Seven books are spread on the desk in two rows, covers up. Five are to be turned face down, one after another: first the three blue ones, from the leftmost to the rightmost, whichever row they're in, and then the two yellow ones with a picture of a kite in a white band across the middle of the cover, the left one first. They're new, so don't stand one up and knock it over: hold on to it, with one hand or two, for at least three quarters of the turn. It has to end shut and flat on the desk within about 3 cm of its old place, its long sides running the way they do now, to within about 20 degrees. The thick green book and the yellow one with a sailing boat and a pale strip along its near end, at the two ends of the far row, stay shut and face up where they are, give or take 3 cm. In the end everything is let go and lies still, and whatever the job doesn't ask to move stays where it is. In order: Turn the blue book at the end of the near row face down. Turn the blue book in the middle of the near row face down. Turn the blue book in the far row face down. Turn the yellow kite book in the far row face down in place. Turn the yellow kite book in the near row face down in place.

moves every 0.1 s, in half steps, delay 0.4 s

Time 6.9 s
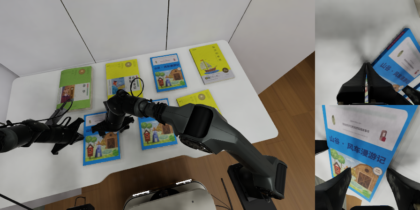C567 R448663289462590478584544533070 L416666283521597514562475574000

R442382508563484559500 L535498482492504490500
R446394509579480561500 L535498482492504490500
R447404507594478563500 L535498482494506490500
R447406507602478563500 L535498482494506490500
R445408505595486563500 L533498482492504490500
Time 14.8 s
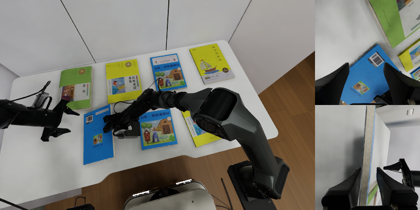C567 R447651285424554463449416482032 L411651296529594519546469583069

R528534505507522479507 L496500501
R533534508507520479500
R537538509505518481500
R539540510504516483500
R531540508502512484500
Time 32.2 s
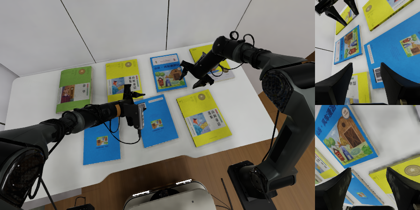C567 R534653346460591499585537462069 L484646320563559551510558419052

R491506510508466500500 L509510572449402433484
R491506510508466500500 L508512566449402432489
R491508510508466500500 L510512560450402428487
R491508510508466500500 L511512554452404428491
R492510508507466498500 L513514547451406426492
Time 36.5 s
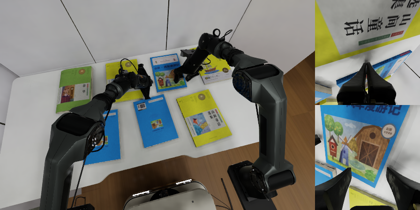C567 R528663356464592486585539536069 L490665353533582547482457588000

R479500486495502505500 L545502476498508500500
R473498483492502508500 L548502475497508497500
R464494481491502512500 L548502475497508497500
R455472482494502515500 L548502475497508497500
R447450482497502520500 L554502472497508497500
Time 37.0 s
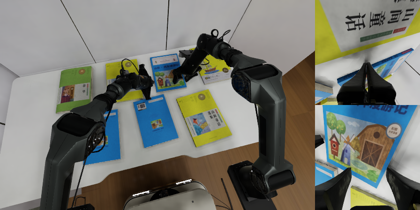C567 R526663355464592485584539537070 L493665352534581547483456588000

R439428479503498521500 L559502470497510495500
R434404475509496523500 L562502468497510495500
R432404477526488521500 L564502467497510495500
R427412478539482518500 L567502465497510495500
R431436479555478512500 L568502466497510495500
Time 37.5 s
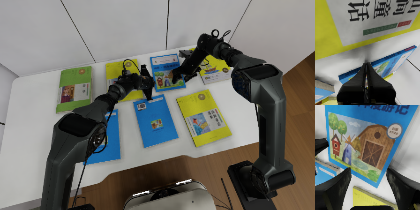C567 R526663354462591485584541535071 L494665351534581547484456588000

R435456480566478506500 L569502464495510497500
R438468484574486500500 L569502464495512497500
R443474490577496497500 L568502466497512495500
R441472497573516506500 L569502464497512497500
R441466506568532517500 L568502466497512497500
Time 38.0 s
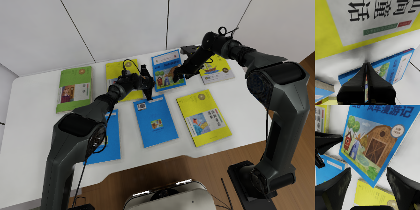C567 R525652351461592504580532550071 L494665351534581547483456588000

R442456510561534536500 L564502467497510495500
R444446511558528550500 L559502470497510497500
R451440508539524574500 L548502475497508497500
R459436508527520591500 L538502479497506497500
R469436507504520608500 L533502482498506500500
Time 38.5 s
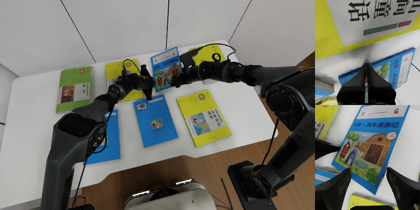C567 R523651353467579551588507546071 L494665351534581547483456588000

R480442505491520617500 L527502484
R483448502479516614500 L524502485
R486452499475514609500 L522502487
R480466497475514591500 L520502486498504500500
R478480497475514576500 L517502488
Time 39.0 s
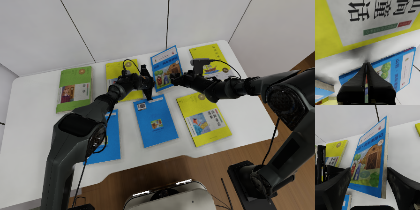C567 R522646355449551569585544530071 L494665351534581547483456588000

R481492501482516547500 L515502489
R484496504490518524500 L511502490
R501512504492518500460 L499490496498500500500
R520530503491518485460 L490478500498498501500
R520522503494512484460 L490480500
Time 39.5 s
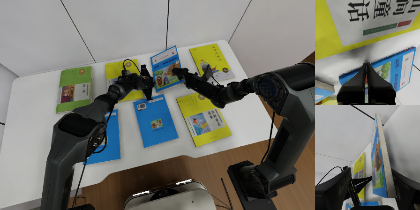C567 R521645355435529571546589506071 L494665351534581547484456588000

R514508503498506491464 L494482499
R509490506502504499477 L498482500
R511498505498504500487 L501482502
R512506503494506499488 L501482502
R514506503494506499488 L501482502
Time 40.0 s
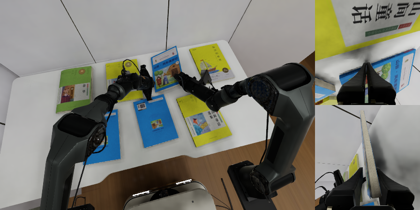C567 R522650354442534574548588497014 L493665351534582546483458589000

R512504503496504499488 L503482503
R510504502 L503484503
R510504502 L503484505
R510506502 L503486505
R508506502 L502486507
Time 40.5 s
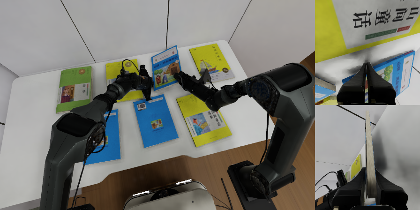C567 R521649355442533574547588498013 L492665350533583545483459589000

R508506502 L502488507
R508504502 L502488507
R508504500 L502488507
R504504499 L502492507
R502504499 L503494505
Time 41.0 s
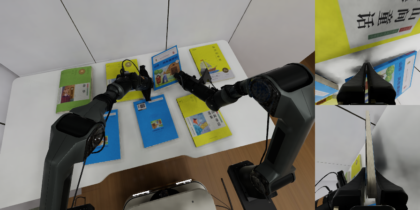C567 R521649355442533575547588497013 L492665350533584543484460590000

R500504498 L501496504
R500504498 L501496504
R500504498 L501496504
R500504498 L501498502
R500504498
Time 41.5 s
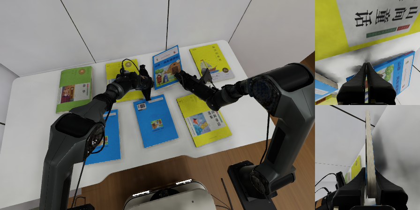C567 R522649355443533575547588497013 L492664350533583544484459590000

R500504498
R500504498
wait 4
R488476499505494495490 L494494500500502502500
R475450500511488490490 L485488502501506502500
R460418502519480482490 L474482504501508504500
R441390504528470478490 L466478504500512506500
R429378505532464471490 L461476500499514506500
R419370502537460466490 L458472502499516506500
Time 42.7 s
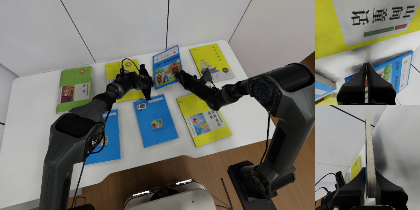C567 R523648355444535575549587496013 L492663351534583545484458589000

R415362501541458459490 L456470501500518506514
R415354503544458455490 L456470501500518506507
R419356504546458450490 L453474498500518508510
R422358507547458446490 L453476497500520508506
R430366509546462441490 L450480496498520508518
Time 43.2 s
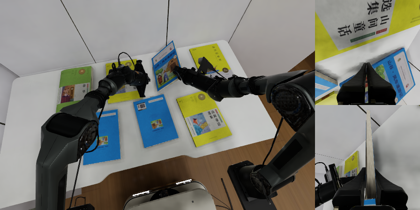C567 R518639354445550567572569507012 L485657352534583543495456589004

R435376511544464439490 L448484495498520508515
R444396511541466434490 L446488493499520506522
R448412512538468429490 L446490493499522506516
R451424514537472427490 L446492493499522506522
R454430517537474425490 L447492491499522506515
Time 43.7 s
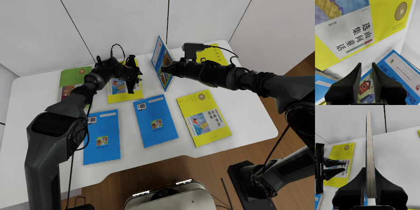C567 R513630354460566563592529528012 L477653353535585541508454589023

R456438518536476424490 L449496489500520506521
R458444518533478426490 L449496489500520506515
R458452518529480427490 L453496488499520504508
R459460516527482426490 L454500486499518504500
R457470516524482430490 L458500487500518502500
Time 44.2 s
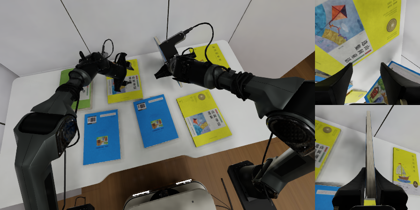C567 R513626354500573569584463540012 L465650352536586536523454586062

R453476515523480434490 L462502488500516502500
R435492521518474447490 L468502488498514501500
R419504525515466456490 L474500489498512501500
R417512520511464464490 L485502492498508500500
R421512511509466465490 L494504492
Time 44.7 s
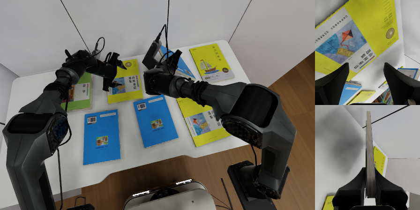C567 R513631354535557574545420541012 L455650351537587533535454582069

R438506509510478484490 L498506493
R451508506510490502490 L500506494
R468524498503506521505 L500506494
R478544488494516533500 L500506494
R484554482484516529514 L498506493
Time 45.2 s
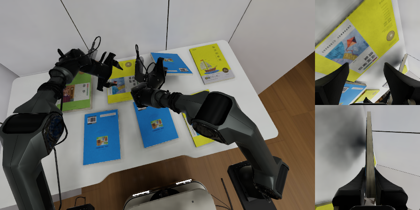C567 R506641357538547580513412545012 L452649351537587532539454580069

R485558478478512521500 L499506496
R488556481468496502516 L499504498
R483520496468478488508 L499506498
R476506504463464484525 L499504498
R463496509462452488522
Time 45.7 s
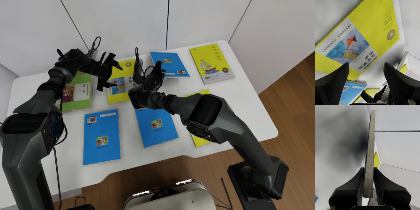C567 R505649355541551575523414546022 L453649350538587531539454580069

R451492506466450498524
R442484502470450503515
R438482491478454505507
R437488478481458503500
R440486477488466505500
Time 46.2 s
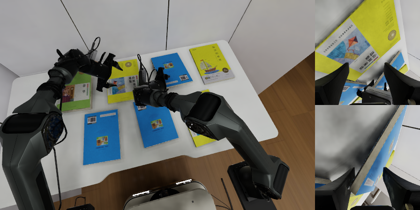C567 R510660351544567560504432573063 L452649350538587531539455580069

R440484475493470504500
R438484482498476510500
R440484491501480513500
R443486496502484515500
R447486499502484515500
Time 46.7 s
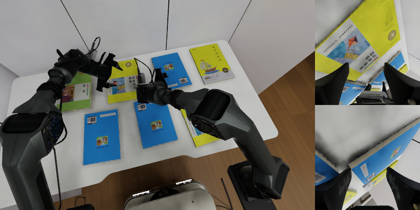C567 R510660347540573555489444582070 L452649350538587531539455580069

R447484499502484515500
R447484499502484515500
R452488502503486513500
R466490506504490509500
R482490508502494507500
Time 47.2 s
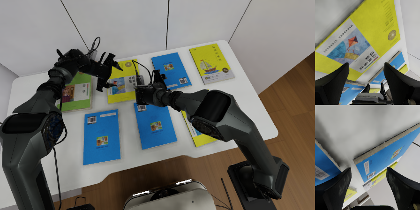C567 R508660345539574555485446583070 L452649350538587531539455580069

R489490510
R494492509
R499496506
R501498504
R501498504
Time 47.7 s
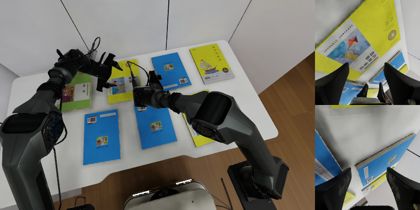C567 R502659344532576557483445582070 L452649350538587531539455580069

hold
hold
hold
hold
R500496500501512511500 L499502496501506502500
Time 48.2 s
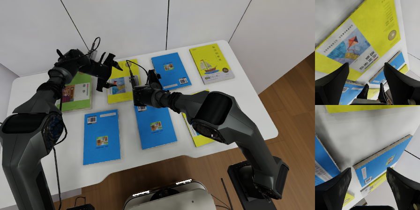C567 R501658345531575558483444581070 L452649350538587531539455580069

R496492499500526523500 L496504493501512504500
R492488500498542541500 L491508487502522507500
R491484502497554553500 L488508483502528509500
R489484501495564561486 L485510478503536511500
R485488500494570565486 L484512475503540513500
R476496498489574567480 L482512473503544513500
R470504497489576569486 L481514470503546513500
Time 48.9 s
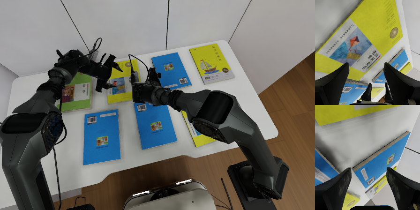C567 R500657345528579555501443582070 L452650348539588528546455576069

R461510498486576571478 L478514472505548514500
R456516501484578570484 L478514472505548514500
R451520504481580567479 L478516472505550512500
R451526504477580566486 L478516472505550512500
R454534503472580561487 L478518472506550510500
